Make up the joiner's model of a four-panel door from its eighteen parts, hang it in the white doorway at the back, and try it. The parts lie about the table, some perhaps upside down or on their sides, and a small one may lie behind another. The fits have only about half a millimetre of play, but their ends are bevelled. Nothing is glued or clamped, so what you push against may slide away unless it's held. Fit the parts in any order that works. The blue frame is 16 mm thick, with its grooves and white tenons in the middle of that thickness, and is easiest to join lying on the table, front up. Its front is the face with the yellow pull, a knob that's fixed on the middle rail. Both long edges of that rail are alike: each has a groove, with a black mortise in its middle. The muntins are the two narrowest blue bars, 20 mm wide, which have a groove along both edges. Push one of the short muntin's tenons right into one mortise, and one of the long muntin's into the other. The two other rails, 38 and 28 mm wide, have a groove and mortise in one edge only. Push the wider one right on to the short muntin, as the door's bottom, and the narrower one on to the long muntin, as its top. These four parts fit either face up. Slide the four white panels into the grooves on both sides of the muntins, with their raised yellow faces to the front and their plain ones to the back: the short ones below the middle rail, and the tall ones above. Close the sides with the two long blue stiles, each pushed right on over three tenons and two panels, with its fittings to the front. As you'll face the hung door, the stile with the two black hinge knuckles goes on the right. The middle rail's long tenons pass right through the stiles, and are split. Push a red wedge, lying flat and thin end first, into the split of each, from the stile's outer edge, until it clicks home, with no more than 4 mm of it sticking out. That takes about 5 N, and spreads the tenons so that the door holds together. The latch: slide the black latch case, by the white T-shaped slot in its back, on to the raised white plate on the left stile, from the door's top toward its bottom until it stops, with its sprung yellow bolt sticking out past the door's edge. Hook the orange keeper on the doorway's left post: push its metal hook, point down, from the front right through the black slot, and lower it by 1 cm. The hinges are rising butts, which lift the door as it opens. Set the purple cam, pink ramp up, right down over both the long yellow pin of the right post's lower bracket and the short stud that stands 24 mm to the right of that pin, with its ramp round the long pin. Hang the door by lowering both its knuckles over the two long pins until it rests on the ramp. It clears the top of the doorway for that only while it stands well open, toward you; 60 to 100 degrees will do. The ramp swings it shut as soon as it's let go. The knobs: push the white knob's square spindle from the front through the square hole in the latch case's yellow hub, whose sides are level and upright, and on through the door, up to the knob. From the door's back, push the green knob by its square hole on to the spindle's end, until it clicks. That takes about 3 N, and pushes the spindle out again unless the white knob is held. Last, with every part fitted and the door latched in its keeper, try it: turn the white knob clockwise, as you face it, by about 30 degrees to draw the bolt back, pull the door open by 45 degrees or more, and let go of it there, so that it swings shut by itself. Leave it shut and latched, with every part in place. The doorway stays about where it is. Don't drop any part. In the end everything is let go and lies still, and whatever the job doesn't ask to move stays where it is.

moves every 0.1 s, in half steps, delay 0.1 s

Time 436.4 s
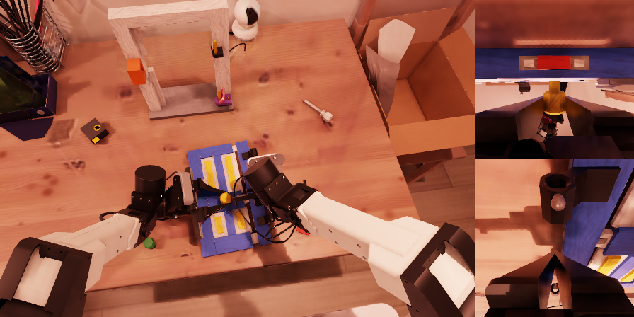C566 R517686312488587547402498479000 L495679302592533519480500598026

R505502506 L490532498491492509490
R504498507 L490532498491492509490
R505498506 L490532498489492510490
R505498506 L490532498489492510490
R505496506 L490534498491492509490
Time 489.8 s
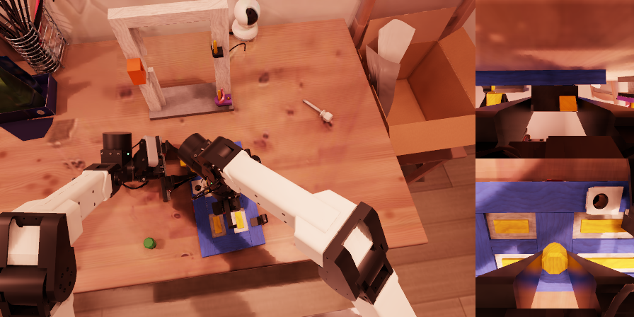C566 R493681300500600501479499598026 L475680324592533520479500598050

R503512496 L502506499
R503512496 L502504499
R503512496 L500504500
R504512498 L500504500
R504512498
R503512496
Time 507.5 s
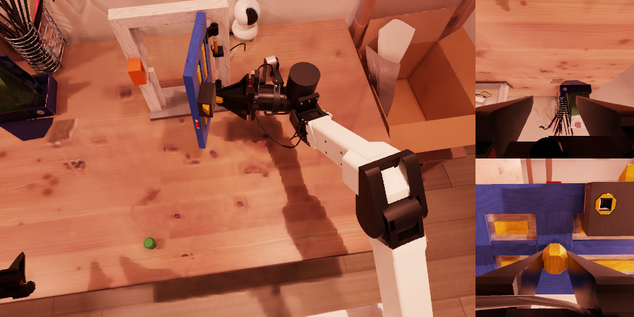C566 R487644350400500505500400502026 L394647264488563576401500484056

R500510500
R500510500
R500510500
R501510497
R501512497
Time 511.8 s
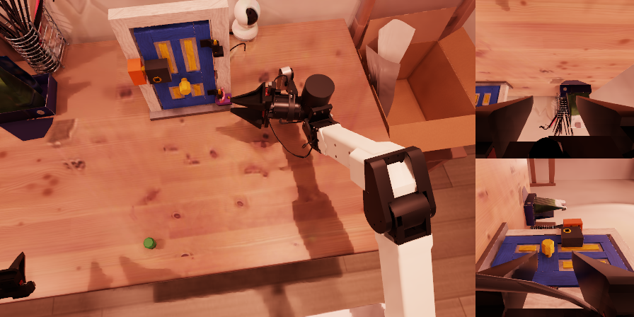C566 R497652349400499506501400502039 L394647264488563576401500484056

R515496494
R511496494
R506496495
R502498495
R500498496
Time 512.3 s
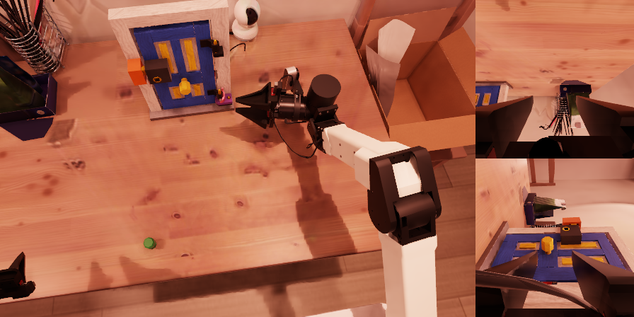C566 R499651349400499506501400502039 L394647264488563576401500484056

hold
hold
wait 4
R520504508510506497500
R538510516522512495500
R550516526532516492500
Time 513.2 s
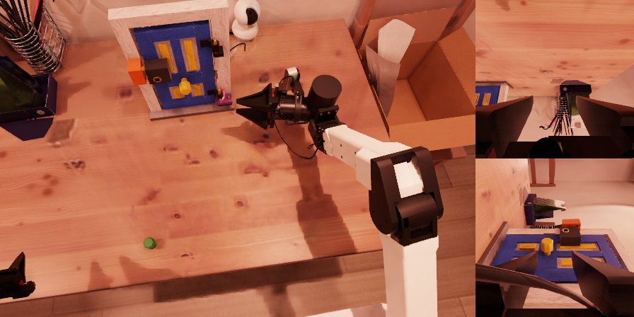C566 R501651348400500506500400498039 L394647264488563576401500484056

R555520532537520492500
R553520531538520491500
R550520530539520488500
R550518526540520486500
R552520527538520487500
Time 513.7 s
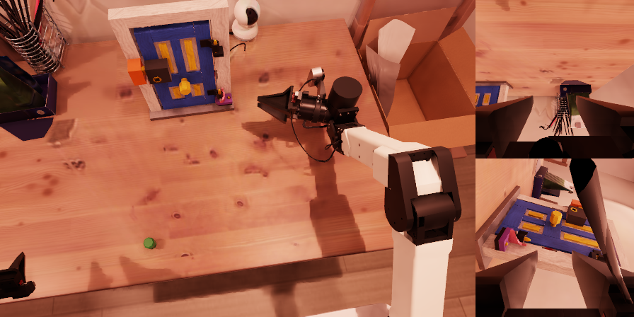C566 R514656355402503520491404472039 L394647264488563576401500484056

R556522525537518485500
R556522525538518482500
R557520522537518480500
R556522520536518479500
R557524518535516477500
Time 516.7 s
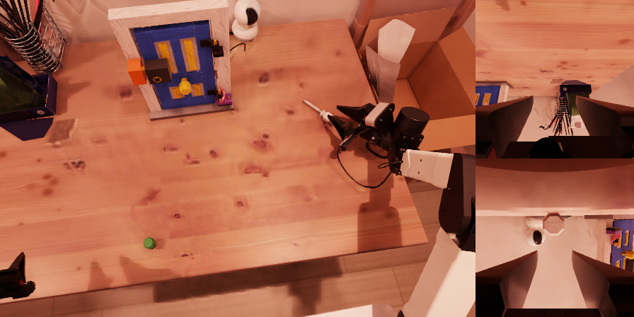C566 R566677363430527566431499428039 L394647264488563576401500484056

R503510501
R502510499
R502508499
R500504500
hold
hold
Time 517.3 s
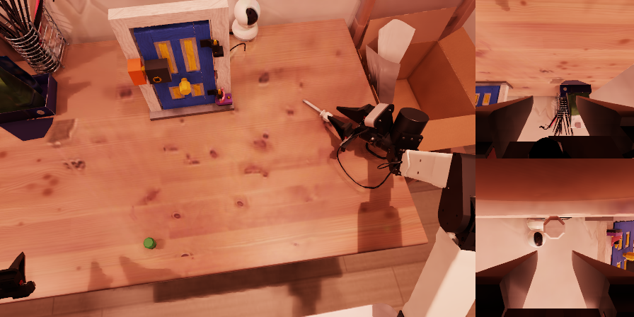C566 R566678363431527567430498428039 L394647264488563576401500484056

hold
R497514504
R494524505497502499500
R494520505
R493510508
R494508510
R493510508
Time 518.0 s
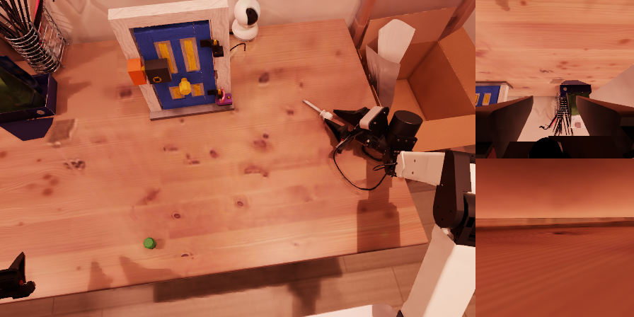C566 R565683363431529567430498429039 L394647264488563576401500484056

R494504505
R497504506
R497506506
R496506505
R494502505
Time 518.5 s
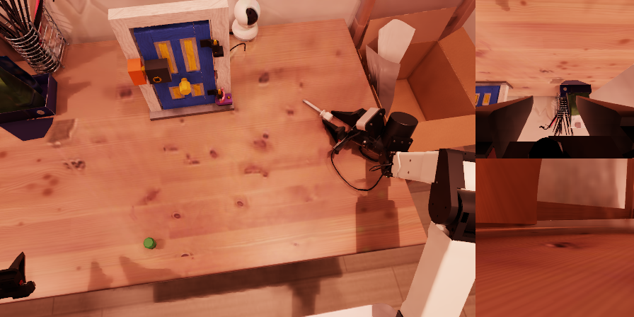C566 R564686364432529567430498429039 L394647264488563576401500484056

R495500507
R498500505501500502461
R499498503501500502461
R498498501501500502474
R498498501501500502477
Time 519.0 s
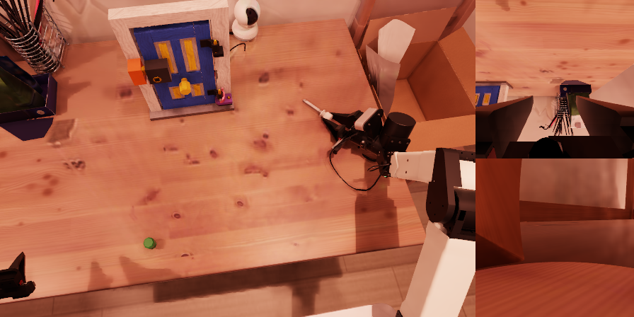C566 R564687365431529567430498429024 L394647264488563576401500484056

R498498501500500500477
R498498501500500500477
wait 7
R500472500
R502446499
R495420491499502503490
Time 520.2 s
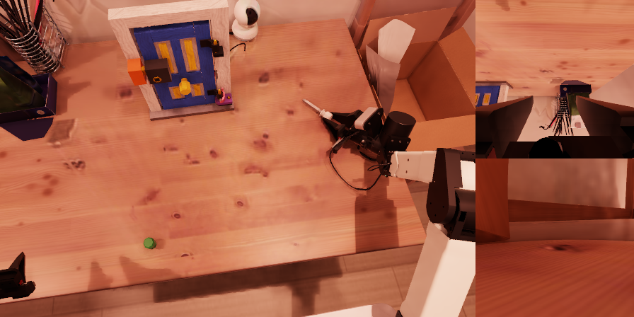C566 R564684365432529567430497429024 L394647264488563576401500484056

R488414481494506505490
R462436479487510509490
R442456485484514513490
R432472486482516514490
R461480494489512510490
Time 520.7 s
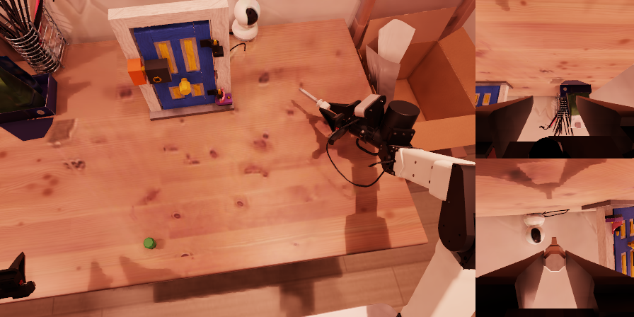C566 R555669361434531569426488434024 L394647264488563576401500484056

R465472494492514511490
R454470486490518515490
R439460483491518516490
R436456477491518521490
R447458476490520523490
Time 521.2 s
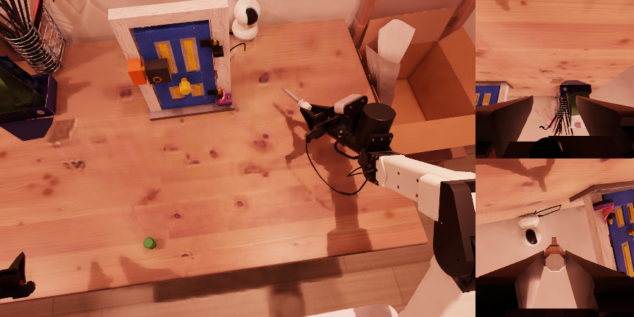C566 R542664357439532572421474444024 L394647264488563576401500484056

R454460477492520523490
R454458472492518524490
R455456467492520524490
R463460472494518523490
R464458469495518525490
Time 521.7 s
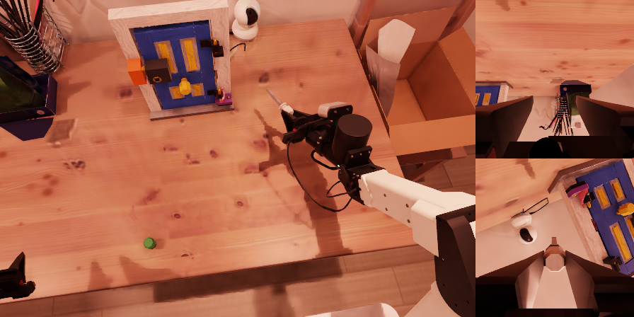C566 R529656349444529577420456458024 L394647264488563576401500484056

R465458464494520528490
R471462470497516524490
R466464482496516527490
R454464490494518532490
R436466500495518537490
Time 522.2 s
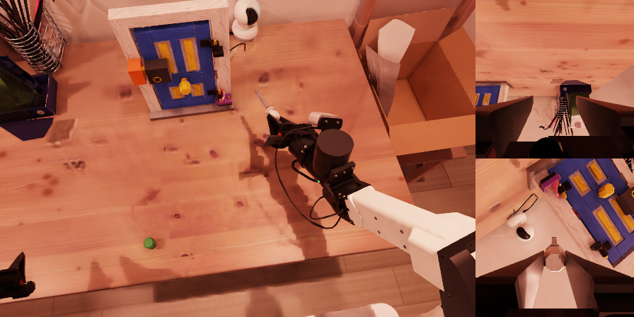C566 R519650341449524582426439471024 L394647264488563576401500484056

R432466513495518539490
R454480515497516529490
R454482511497514529490
R444480509496514531490
R451482506498510526490
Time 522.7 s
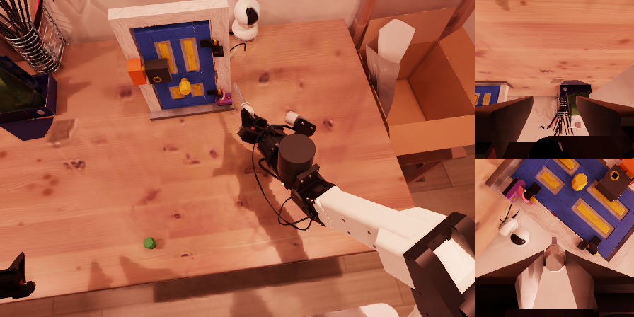C566 R504646342453517587440422483024 L394647264488563576401500484056

R451484501497510529490
R444484500497514533490
R453486497498510526490
R452488491497510529490
R445486490495512534490
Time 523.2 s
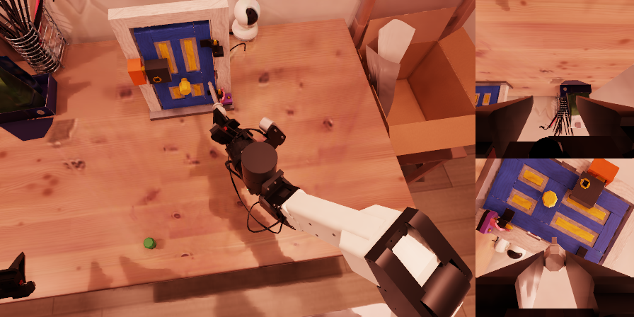C566 R489645341456511589457411489024 L394647264488563576401500484056

R460490492496510527490
R454492486496508527490
R449492484495510534490
R464496487498508526490
R457496478496506527490
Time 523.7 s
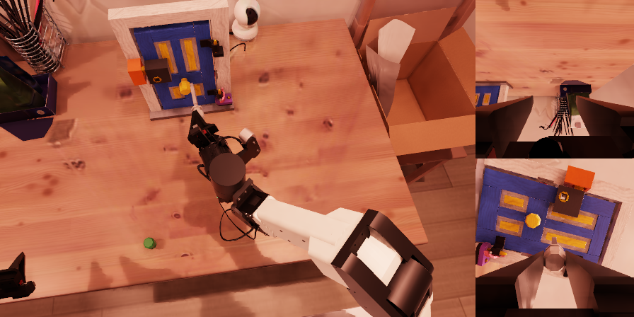C566 R476644337460505592478403496024 L394647264488563576401500484056

R451494476495510534490
R466496482496508527490
R460502471496506527490
R458500472494508532490
R471502479495508525490
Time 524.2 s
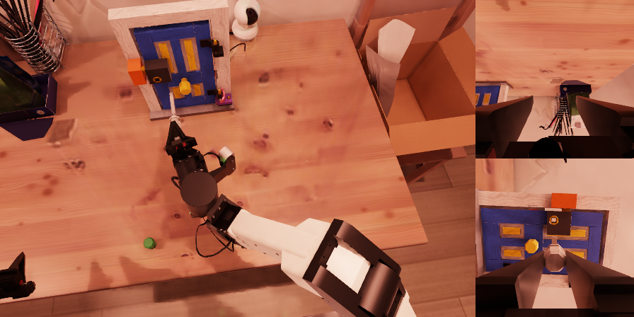C566 R465643331464500593499400500024 L394647264488563576401500484056

R469502496495504521490
R473498521497506520490
R483504520498504513490
R497508524
R500502530
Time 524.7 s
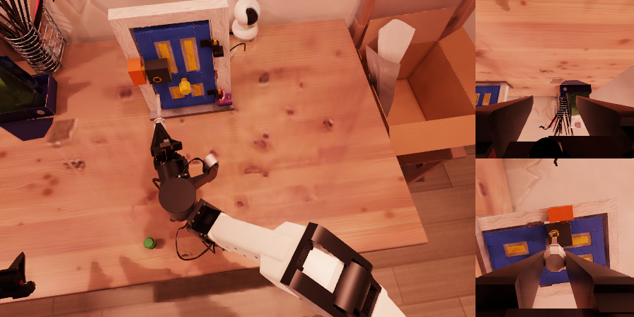C566 R458644331466497594514401503024 L394647264488563576401500484056

R499502532
R498504526
R498506517
R496504514
R498504517
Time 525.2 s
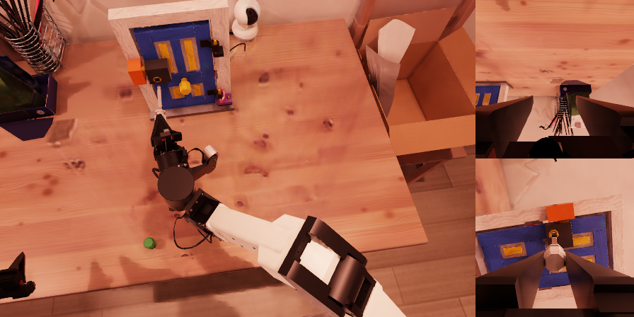C566 R458643336468497595515401502024 L394647264488563576401500484056

R500504513
R500504513
R497504515
R499504514
R500506509
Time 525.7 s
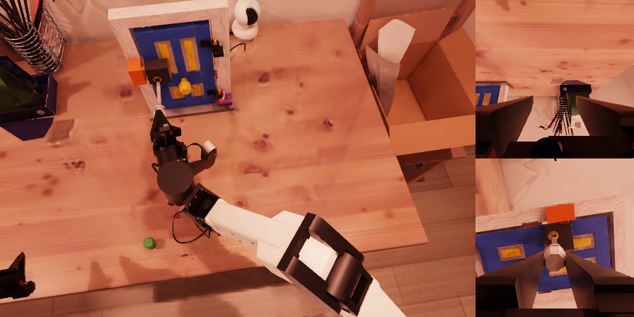C566 R457643339468497595515401502024 L394647264488563576401500484056

R499504503
R499504503
R499504503
R499504503
hold
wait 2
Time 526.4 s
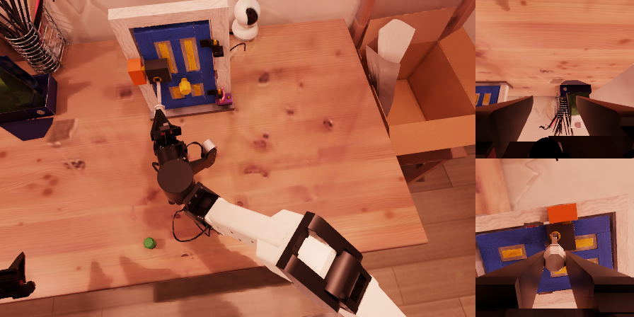C566 R457644339467498595515401503024 L394647264488563576401500484056

hold
hold
R498498501504500498490
R496498502508498498490
R497500504506498499490
R500500504
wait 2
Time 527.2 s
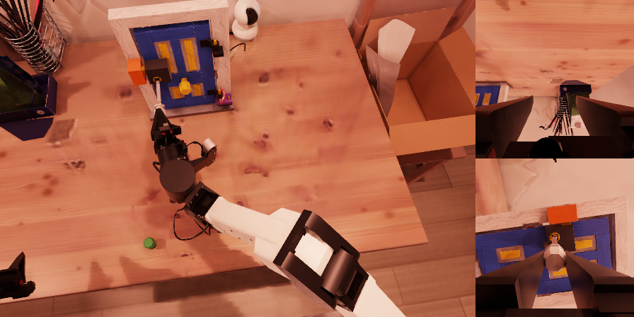C566 R457644340467495594514401500024 L394647264488563576401500484056

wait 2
R498498501
R496498502
R496500505
R497502508
R499504507
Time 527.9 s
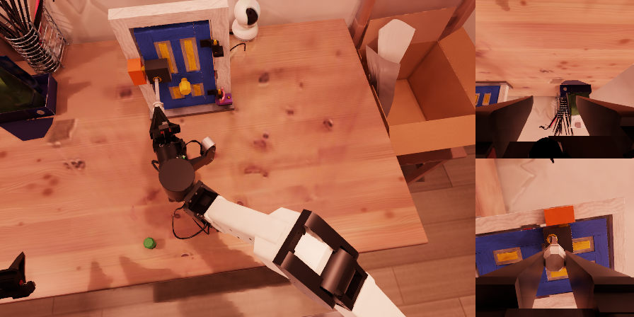C566 R456643341467494594515401499024 L394647264488563576401500484056

R499504507
R499504507
R500500500500500500490
R500500500
hold
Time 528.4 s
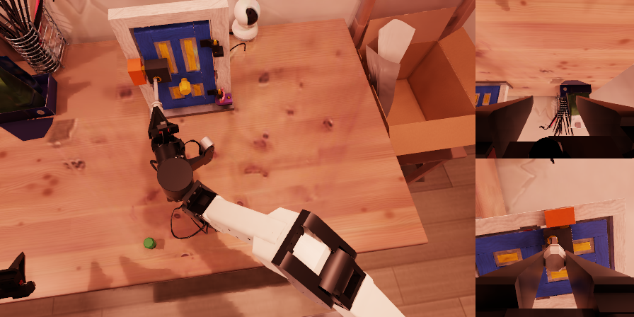C566 R456643341467494594515401499024 L394647264488563576401500484056

hold
R504502503
R505504502497500499490
R504504500
R505506502496500497490
R505498502
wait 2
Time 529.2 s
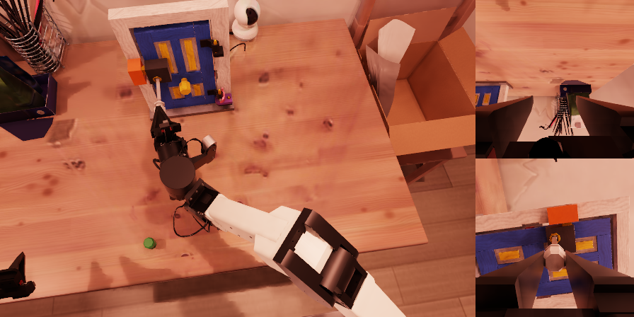C566 R457644342466496594513401500024 L394647264488563576401500484056

hold
hold
hold
hold
hold
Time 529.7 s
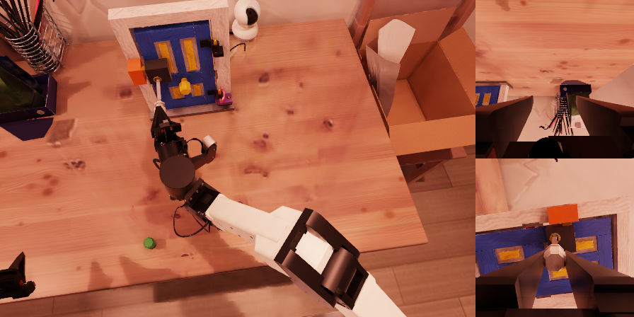C566 R457644341466496594513401501024 L394647264488563576401500484056

R501500502
R500498504498502501490
R499498507
R498500510
R499500512
R499502512
R498500513
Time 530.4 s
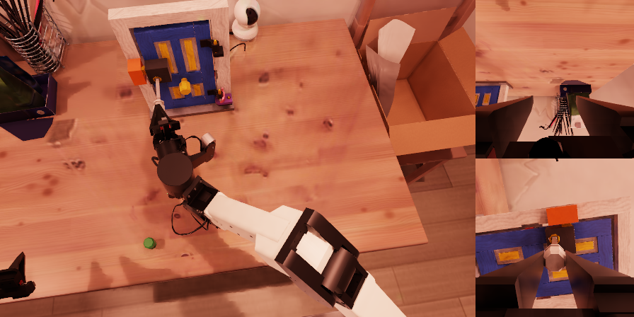C566 R456644342467497594513401502024 L394647264488563576401500484056

R496500514
R497500515
R497502515
R498500517
R498500517
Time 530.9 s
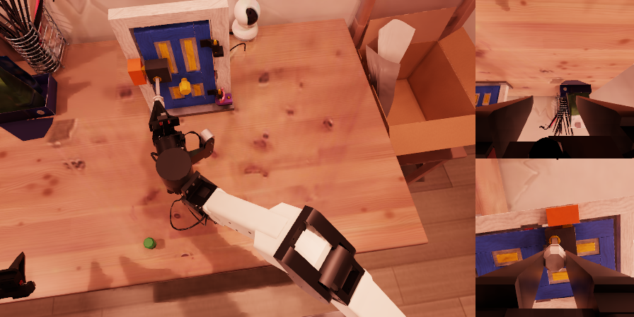C566 R456644345467497594513401502024 L394647264488563576401500484056

R498500517
R497500515
R497500515
R497500515
R498500513
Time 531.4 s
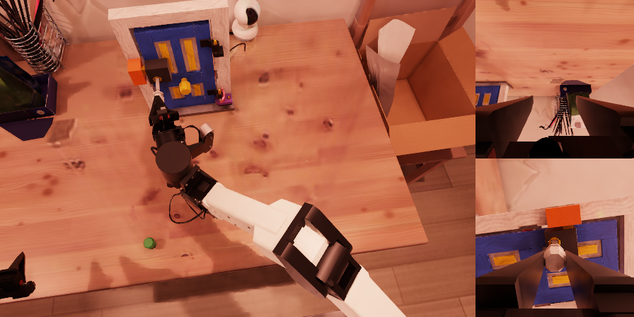C566 R455644348467498594513401502024 L394647264488563576401500484056

R497500515
R496500518
R497502515
R498500513
R497500515
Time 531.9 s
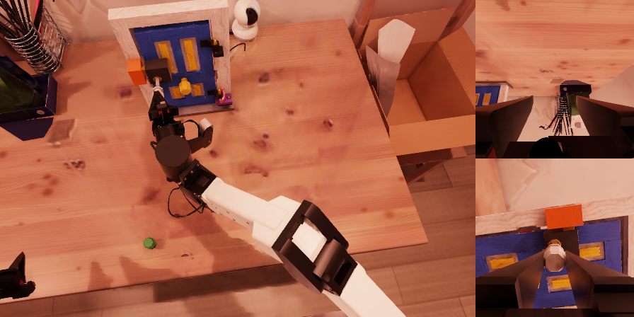C566 R455644351467498594513401502024 L394647264488563576401500484056

R497500515
R497502515
R497502515
R498500513
R498500513
